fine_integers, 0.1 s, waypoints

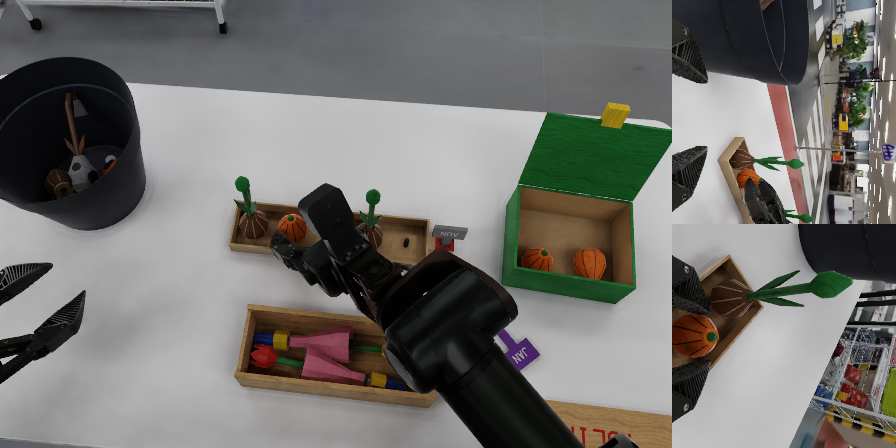R 521 74 42, 60 54 -59, 69 -72 3, 43. L 378 341 122, 83 -51 -25, -52 -85 0, 59. Camera 151 -25 831, 43 4 -90, 10 -100 0
52139,7388,4165,-23620,-9710,-12226,4326,37796,34059,12156,21618,-6143,16821,5898

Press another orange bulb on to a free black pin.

52332,7811,6635,-23499,-9538,-12407,4358,37781,34002,12112,21567,-6138,16880,6012
